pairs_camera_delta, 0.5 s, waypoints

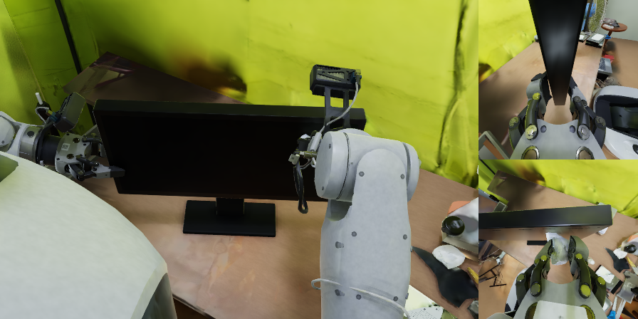R 135 -24 774, -3 -15 99, 99 11 5, 30. L -224 7 894, 98 17 11, -6 76 -64, 31. Camera 863, 0 -66 -76

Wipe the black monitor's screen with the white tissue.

R: position x=+29 y=+1 z=-1 rotation rx=+0.1 ry=+0.6 rz=+0.4 grip=-6 | L: grip=-6
